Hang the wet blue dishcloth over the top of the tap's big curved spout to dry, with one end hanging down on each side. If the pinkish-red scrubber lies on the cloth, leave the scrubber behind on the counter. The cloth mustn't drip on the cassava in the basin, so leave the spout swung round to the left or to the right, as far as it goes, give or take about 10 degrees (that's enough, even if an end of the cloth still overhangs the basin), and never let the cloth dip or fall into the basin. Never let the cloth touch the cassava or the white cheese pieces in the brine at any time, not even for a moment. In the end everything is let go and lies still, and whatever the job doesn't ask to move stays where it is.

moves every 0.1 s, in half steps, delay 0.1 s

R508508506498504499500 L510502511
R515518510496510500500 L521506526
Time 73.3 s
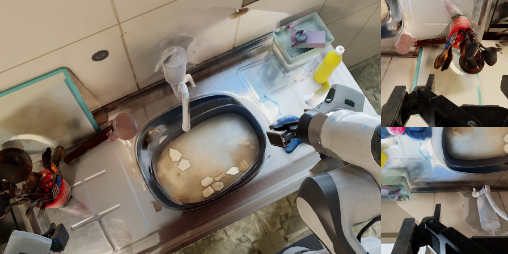C572 R560721326480589541410499457088e611675186 L423716263479587544410500456088e505675136

R531534519492518498500 L539510548498500499487
R544544528488526497500 L556514569497500496487
R553552537489530495500 L566516580495500496487
R560556542487532494500 L568518586495500496490
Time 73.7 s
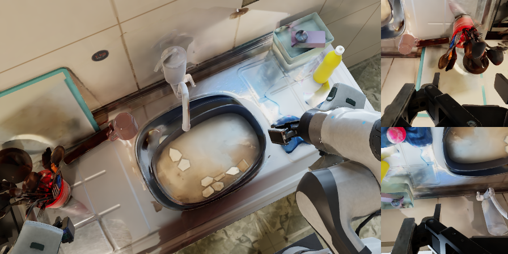C572 R564726328482591538406496465088e608672188 L429718269478588543410499456075e504672138

R561558543486534491500 L567516588495500496490
R562558541486534493500 L566510589496500494490
R548540534490524493500 L548504567496500494500
R546538533490524493500 L547502569496500494490
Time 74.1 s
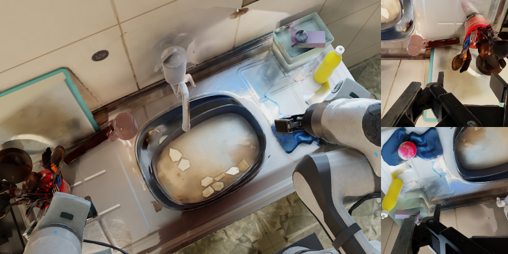C572 R571735332489594533402496479088e602666193 L439721280479589541410498457065e501667143

R550536535490526493500 L550502571496500494490
R557540538488530492500 L561504580498498495490
R548532534490524493500 L553504570498498495500
R549536537490524493500 L554506573498500495489
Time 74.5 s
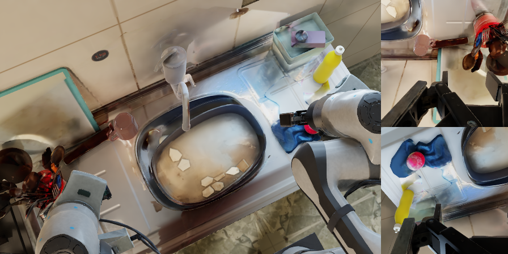C572 R576741335493595529401496490088e598661199 L444723287479589540410498457055e499663149

R550540539490526493500 L557506576497500492490
R555548542487530494500 L562508583497500492490
R549538537490524493500 L553506570497500492500
R551544538489524495500 L556508573496500494489
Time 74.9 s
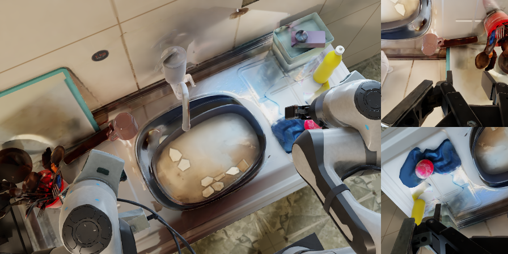C572 R582749339498597524400497504088e594656208 L453725297480590538410498457044e497658157

R550552539490526497500 L558508577496500494490
R556560540488528497500 L564508584496498494491
R548550534490522497500 L553504570498498495500
R547554536490522497500 L549506573498498495489
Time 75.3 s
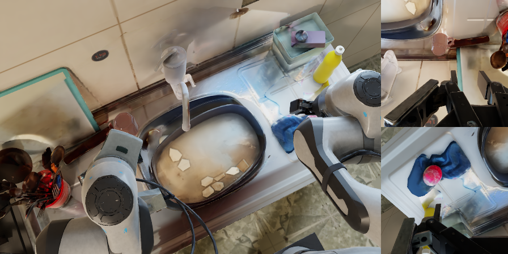C572 R588757342500598519401497516088e591652218 L462727306482591536409499457034e495654166

R548556539489524499500 L547506574497498496489
R552564540489528499500 L550508582496498498490
R543552534491522500500 L538504569
R544558537488524501500 L538506574496498500490
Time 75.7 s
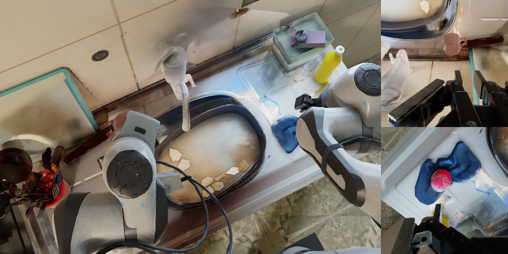C572 R593765345501599514403497525088e590650229 L469729314484592536409501458023e493652173

R546562538488526501500 L538506578496498500490
R549570541488530503500 L544508583496498500491
R536552535491524505500 L532504567
R532552535491522505500 L531506566496498500491
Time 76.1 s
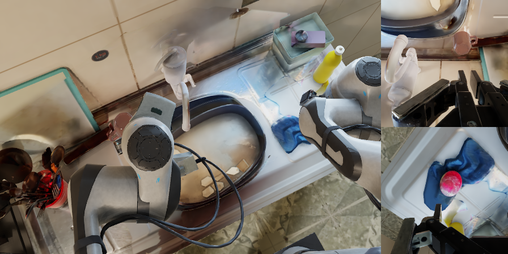C572 R600774349502600508407499536088e589649241 L477731323485593534409501458013e490650183

R528546534493520505500 L524504560496498500491
R526542533494520504500 L524502556496498500491
R526538530494520504500 L524500552
R521532526494518504500 L519500544
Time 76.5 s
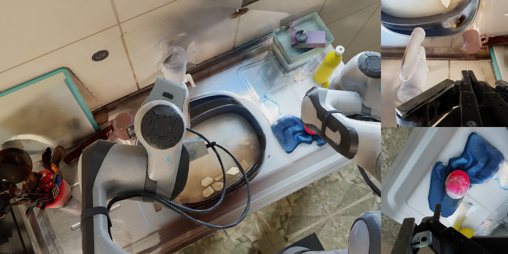C572 R604782352502600504410500544088e589650252 L482732331486593533409502458004e487650192

R516524523496514503500 L513498537
R515520520498512504500 L508496530496496503490
R511514519498510504500 L506496525496496503497
R510512516498510504500 L505494522496496503497
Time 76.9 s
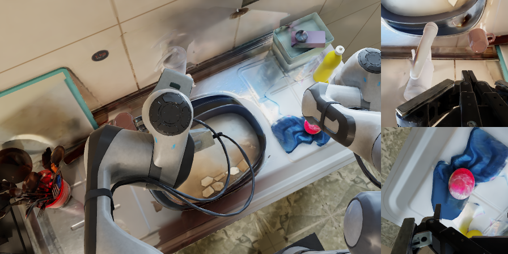C572 R606786354502600501413501549088e588651259 L486733335487594533409502458002e485650197

R510512516498510504500 L505496522
R510514516498510504500 L505496522
R508512515498508504500 L501496521
R507508512501508503500 L498494517
